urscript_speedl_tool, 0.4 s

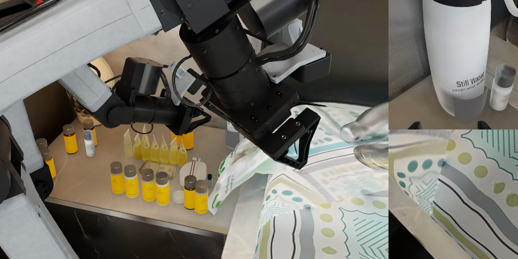R 95 300 461, 44 86 27, 52 0 -85, 98. L 16 499 865, 78 37 51, 54 4 -84, 30. Camera 615, 0 53 85, 100 0 0

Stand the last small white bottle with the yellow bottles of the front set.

speedl(in_tool([0.000, 0.000, 0.000, 0.00, 0.00, 0.00]), a=5) # right
rq_move(0) # right
speedl(in_tool([-0.005, 0.034, 0.067, -0.10, 0.00, 0.03]), a=5) # left
rq_move(176) # left
